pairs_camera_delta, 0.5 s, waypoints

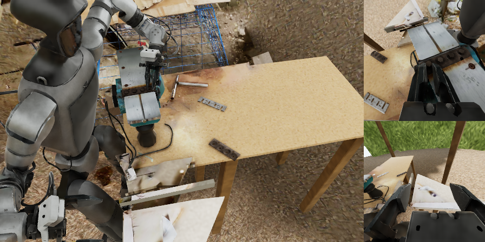R -178 209 637, 95 1 30, 18 79 -59, 80. L -103 -115 998, -12 99 -8, -98 -11 14, 12. Camera 849, -1 -64 -77

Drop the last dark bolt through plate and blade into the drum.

R: position x=+0 y=+0 z=+0 rotation rx=+0.0 ry=+0.0 rz=-0.1 | L: position x=+0 y=-1 z=-1 rotation rx=+0.5 ry=-0.3 rz=+0.2 grip=+15
